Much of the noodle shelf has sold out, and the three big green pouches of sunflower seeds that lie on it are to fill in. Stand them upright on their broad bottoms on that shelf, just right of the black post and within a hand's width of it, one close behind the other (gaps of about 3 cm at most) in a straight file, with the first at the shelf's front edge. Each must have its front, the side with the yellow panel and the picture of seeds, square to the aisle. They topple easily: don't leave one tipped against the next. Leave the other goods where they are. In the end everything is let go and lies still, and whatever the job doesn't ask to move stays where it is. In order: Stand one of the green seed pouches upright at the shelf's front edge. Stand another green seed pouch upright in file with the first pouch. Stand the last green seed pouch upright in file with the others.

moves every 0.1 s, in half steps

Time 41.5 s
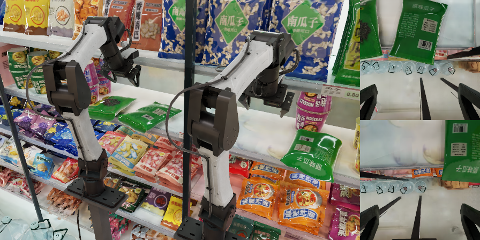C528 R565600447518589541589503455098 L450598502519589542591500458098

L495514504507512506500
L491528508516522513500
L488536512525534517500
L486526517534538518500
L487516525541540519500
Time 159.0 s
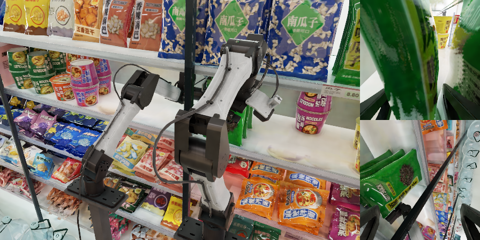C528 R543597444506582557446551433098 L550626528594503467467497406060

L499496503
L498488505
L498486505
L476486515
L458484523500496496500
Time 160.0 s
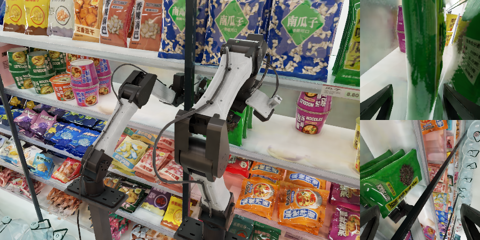C528 R543597444506582557446551433098 L544631533596504471472492404060

L467452505509502492500
L468450507509502492500
L470450506509502492500
L471452504508502492500
L471452504508502492500
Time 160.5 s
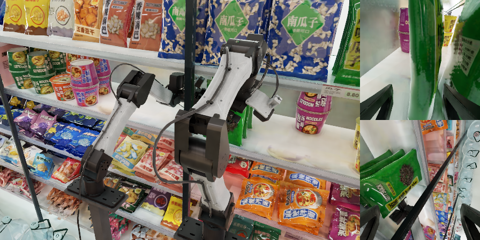C528 R543597444506582557446551433098 L540630535596502472472492404060

L474452500508502494500
L480452500510502493500
L484454498510502493500
L488456497508502494500
L488458497508502494500
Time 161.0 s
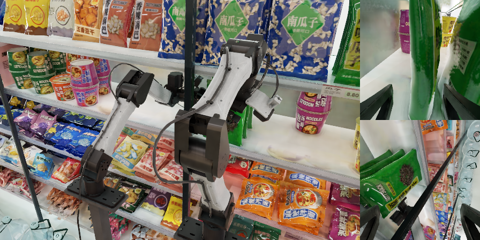C528 R543597444506582557446551433098 L538629535596502472472493404060

L488458497508500494500
L488462498507500495500
L491472500506500498500
L496488502
hold
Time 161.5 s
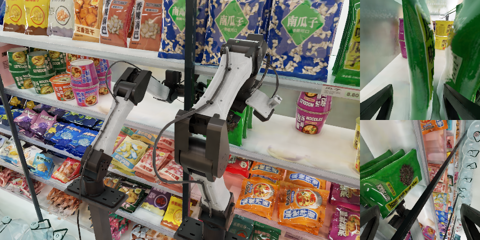C528 R543597444506582557446551433098 L537623535596500471471497404060

L503510501
L503508501
L503506501
L503506501
L503504501
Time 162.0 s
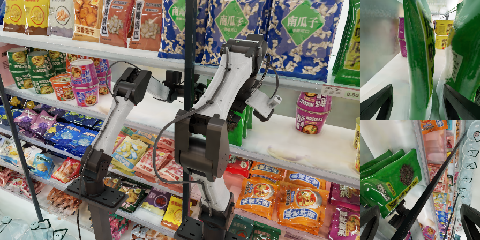C528 R543597444506582557446551433098 L537624535596501471471496404060

hold
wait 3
L488500503500498500500
L475500502500494500500
L454500498499490503500
L436496493499486503500
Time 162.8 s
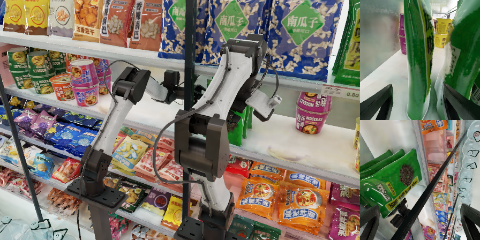C528 R543597444506582557446551433098 L533626534596502473473493404060

L424484481502478504500
L419478470504474505500
L428480466504474505500
L431486462505472507500
L432496460503470507500
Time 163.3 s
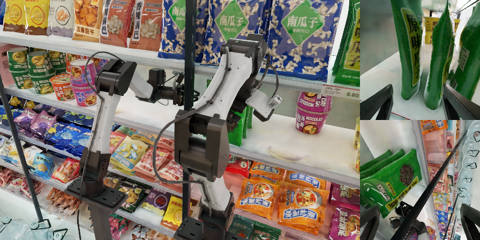C528 R543597444506582557446551433098 L518622528599506488489493401060

L427506453500466509500
L448504470501474506500
L448502470501474508500
L444504467501472508500
L428510450496468511500
